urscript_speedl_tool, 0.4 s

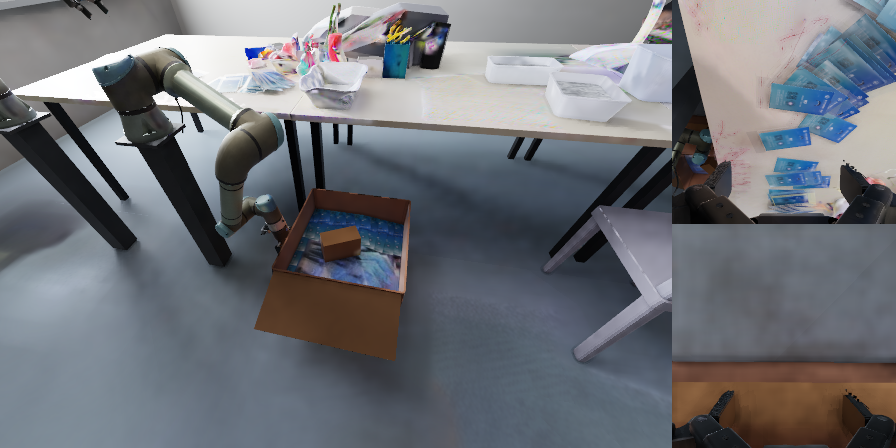R -239 1024 811, 22 97 -6, 25 0 97, 87. L -969 176 1376, 57 82 -8, 14 0 99, 88. Camera 450, -2 72 69, 100 2 0

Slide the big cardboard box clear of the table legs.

speedl(in_tool([0.008, -0.001, 0.003, 0.00, 0.00, 0.00]), a=5) # right
rq_move(0) # right
speedl(in_tool([0.000, 0.000, 0.000, 0.00, 0.00, 0.00]), a=5) # left
rq_move(1) # left
